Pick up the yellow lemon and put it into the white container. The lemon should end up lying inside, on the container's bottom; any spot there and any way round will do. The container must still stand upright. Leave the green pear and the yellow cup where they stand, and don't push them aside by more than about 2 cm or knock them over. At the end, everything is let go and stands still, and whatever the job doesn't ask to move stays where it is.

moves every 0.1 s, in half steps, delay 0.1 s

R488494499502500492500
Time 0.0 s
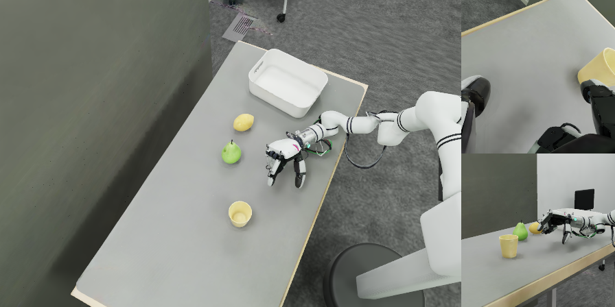C562 R548760367484557419412455486094e636730408

R474488498506498485500
R461482507512500476500
R453476513517502467500
R457472530520504468500
R465474543522506470500
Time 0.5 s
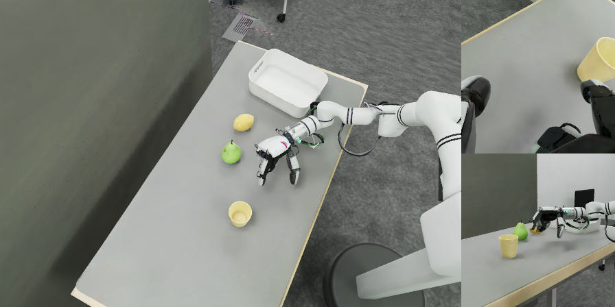C562 R541756368498563423404477484094e635725415

R473480559526508471500
R477482568527510474500
R481484576526512478500
R485486577528512480500
R487488577527514482500
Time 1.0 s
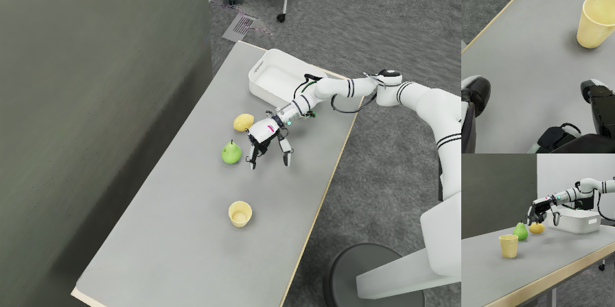C562 R535751382510575434401506491094e631708433

R485490577526514486500
R483492576526516488500
R481494576525516490500
R477496575529516493500
R478498573527518490500
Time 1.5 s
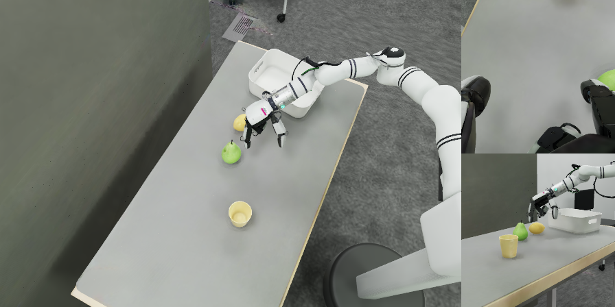C562 R531749400513585449402520509094e627692440

R476500570531516493500
R472500569531518493500
R472504563531520493500
R468506562530522495500
R469510556532520496500
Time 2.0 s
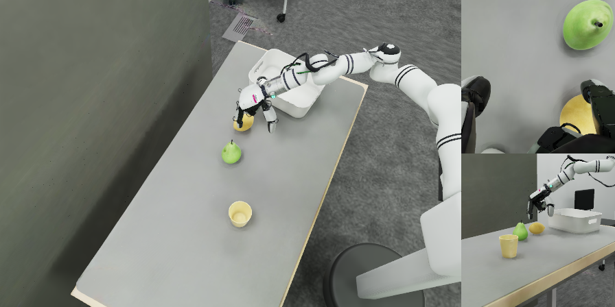C562 R524749418511594469408521533094e620689439

R472508545528518497500
R481504528519512499500
R484506523517512498500
R484506523517514498500
R487506517516512500500
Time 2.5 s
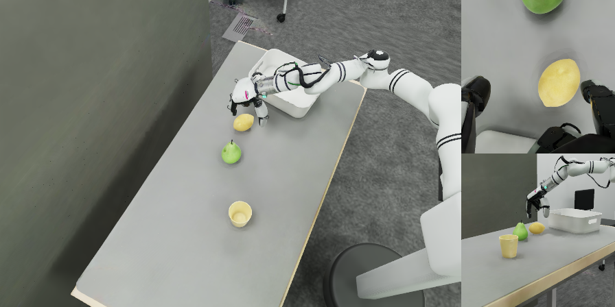C562 R519751429510599488414515550094e613692435

R490506514513510499500
R496506507507504498500
R495504505506506500500
R493502511510508501500
R493506511513508499500
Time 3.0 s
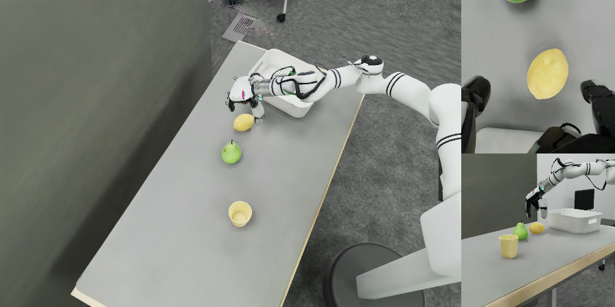C562 R516752432509600496419510557094e609694432

R493508511513508499500
R494506509510508501500
R497504503
R502504500
hold
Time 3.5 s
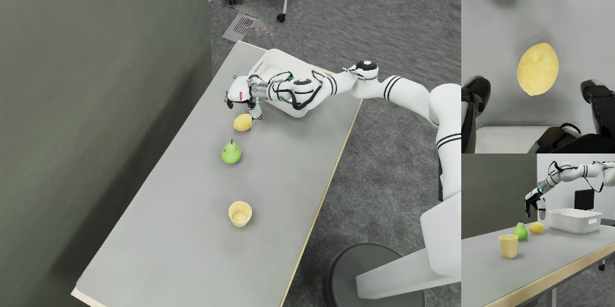C562 R515753434509600504422505562094e606695429

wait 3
R502516499501502502500
R502530499502506507500
R505542497504508507500
R505542497504508507500
R505538497502506507500
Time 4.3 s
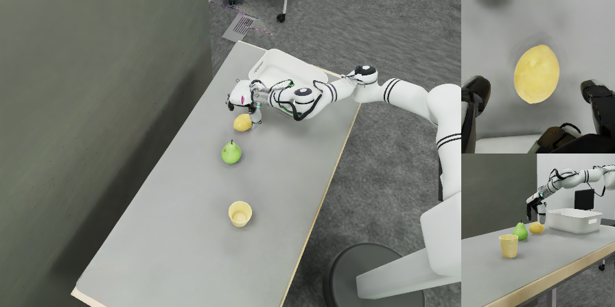C562 R515759434504600505425500566094e607700428

R504530501503506505500
R502518500
R500514500501502502500
R500514502501504504500
R502516500
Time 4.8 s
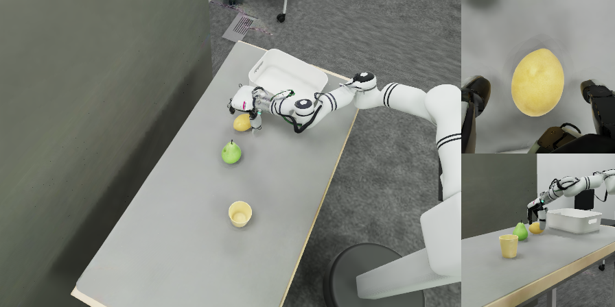C562 R516765434500600507428495569094e608705425

R502516499501502502500
R500514500501504504500
R500516500
R500508502502502500460
R500502500500502500460
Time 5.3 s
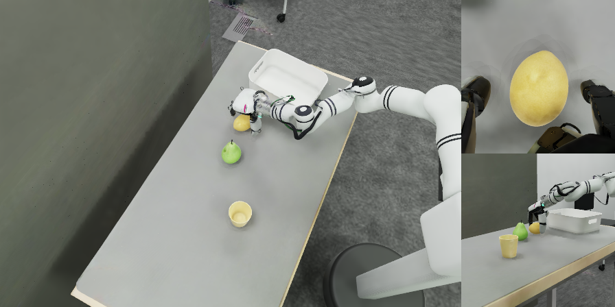C562 R516768434498600508430493571094e609707424

R500500500500500502460
R500500500500500502460
R500500502500500500460
R500498502500500500460
R500498502500500500460
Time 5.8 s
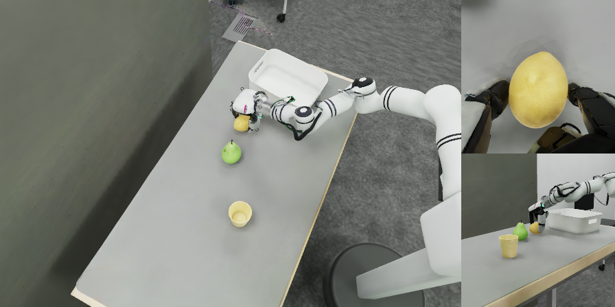C562 R516769434498600508430492571057e609707424

R500498500500500500460
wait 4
R501478502
R505456505498502501490
R515426522497506503490
R528410536498506501490
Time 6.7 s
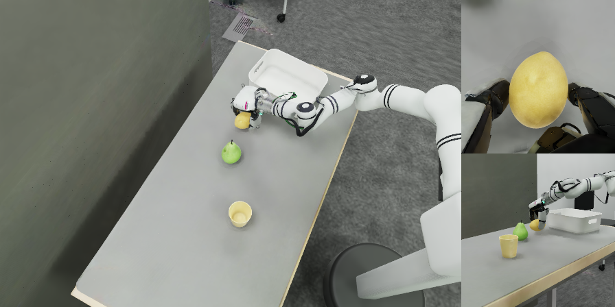C562 R517765434498600508430493571057e609706425

R541410551497506503490
R549418558497506503490
R533456539
R509486513
R500502494
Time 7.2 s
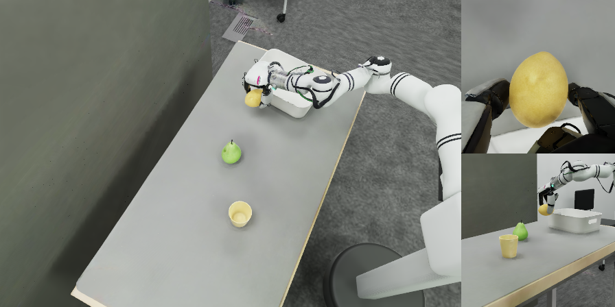C562 R526746446497600506434493575057e618697435

hold
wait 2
R508494508
R516486517
R530474538500504500490
R540468547
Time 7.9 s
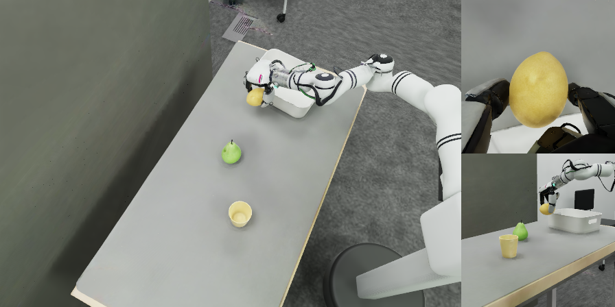C562 R528744447497600505434494575057e620695437

R546470555500504500490
R550474556500504500490
R552484556502504500490
R552490556502504500490
R552504554502504499490
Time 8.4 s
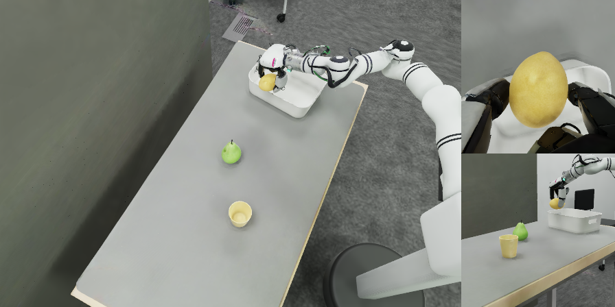C562 R540738460497600505436494577057e633687443

R550512554
R550526548502504499490
R550536548505504497490
R546550540505502497490
R540556537505502497490
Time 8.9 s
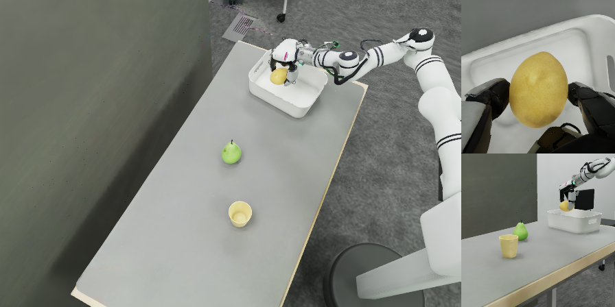C562 R551744471496600506439493579057e643678445

R532564527505502495490
R524560520503502495490
R516544510
R511536507502502499490
R507534506
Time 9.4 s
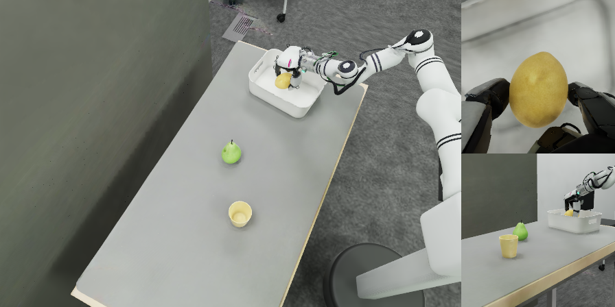C562 R557757476498600508440492580057e644679445

R508534502
R505526505
R503522503
R504516501
R504514501500500498490
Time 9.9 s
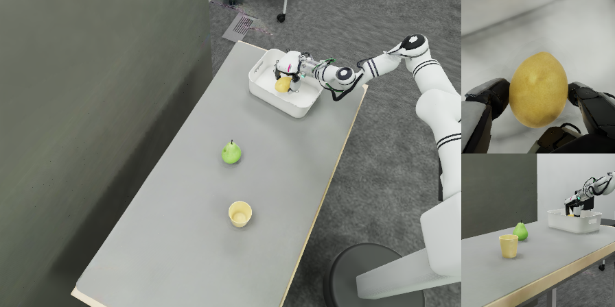C562 R558763477498600509440492580057e643683444

R501516502
R501518502
R502516500502502499490
R502510500
R500504500
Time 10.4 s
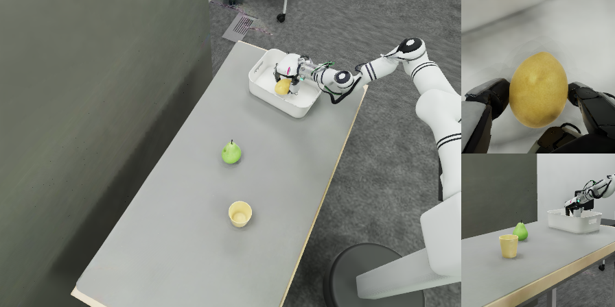C562 R558767477499600510441492580057e642686444

hold
hold
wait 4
R500500500500500500527
R500500500500500500527
R500500500500500500520
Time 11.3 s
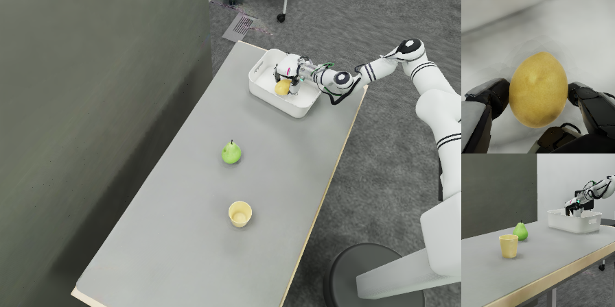C562 R558767477500599510441492580061e642687443

R500500500500500500512
R500500500500500500508
R500500500500500500506
R500500500500500500505
hold
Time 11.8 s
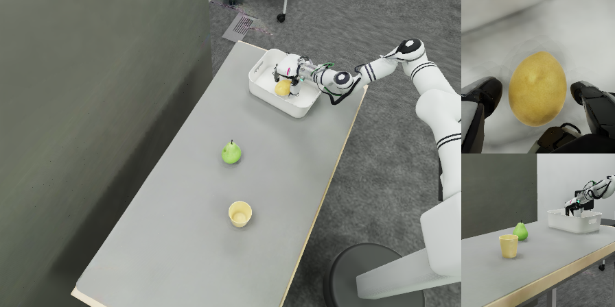C562 R558767477500599510441492580073e642686444

hold
R502476500500500500518
R502452499500500500518
R500412500500500502514
R500388498500500502509
R500378500501500502506
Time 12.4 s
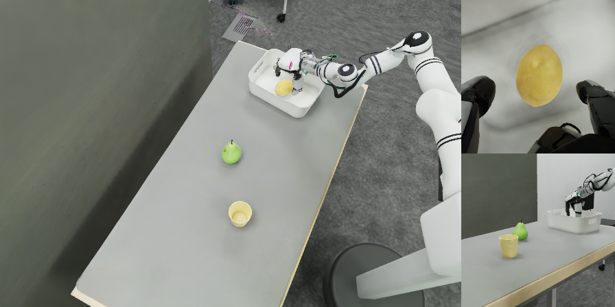C562 R559756476501600509441493580086e644679445

R500382498501500502505
R499430498500500502505
R496474499
hold
hold
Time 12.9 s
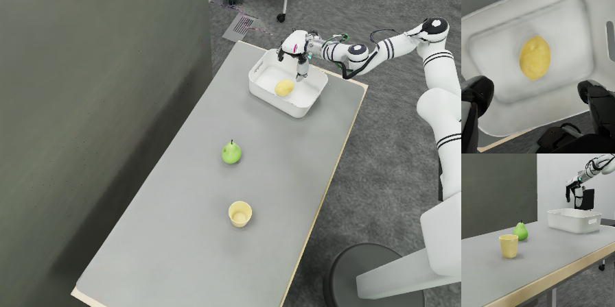C562 R559738476500599510441492580088e648668445

hold
hold
hold
hold
hold
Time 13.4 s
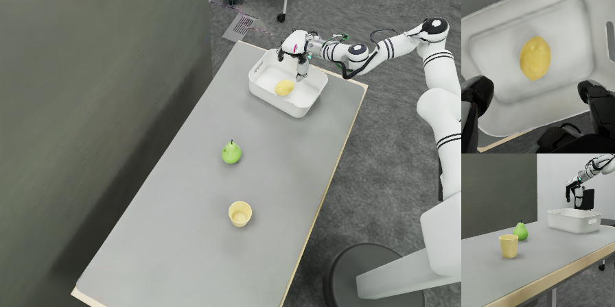C562 R559738476500600510441492580088e648668445

hold
hold
hold
hold
hold
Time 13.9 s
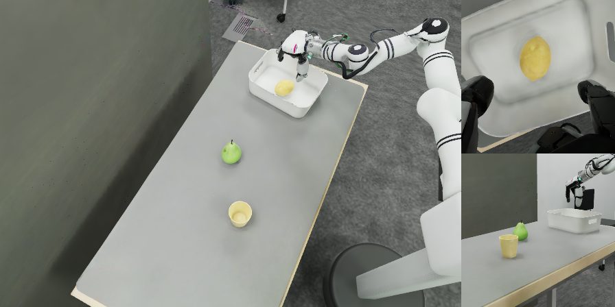C562 R559738476500600510441492580088e648668445

hold
hold
hold
hold
hold
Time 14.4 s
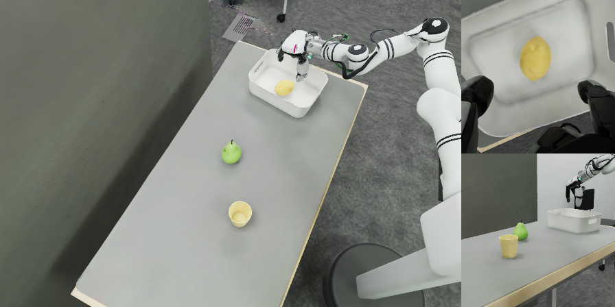C562 R559738476500600510441492580088e648668445

done
